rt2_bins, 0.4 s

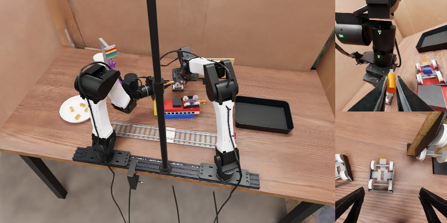R 487 -20 95, 58 14 -80, 25 -97 1, 80. L 335 41 178, 57 -82 -1, -71 -49 -51, 12. Camera -472 -96 919, 65 11 -75, 17 -99 0

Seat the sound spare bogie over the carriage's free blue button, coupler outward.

0 128 141 114 124 145 129 26 128 128 128 128 128 128 255
